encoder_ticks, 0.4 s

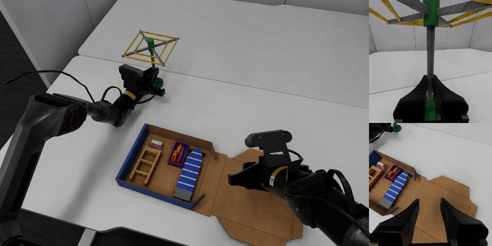R joints 28 82 -40 -13 17 18, 308 -150 145, 55 26 -80, 39 -92 -3, 41. L joints -4 153 -92 12 -58 -9, 638 212 63, 97 -25 1, -25 -97 0, 10. Camera 5 -61 689, 57 15 -81, 25 -97 0
2364,2980,1591,1903,2239,2256,41,1998,3793,1002,2186,1384,1949,10

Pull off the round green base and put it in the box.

2413,2902,1714,1855,2058,2418,41,1997,3766,1016,2186,1396,1946,0
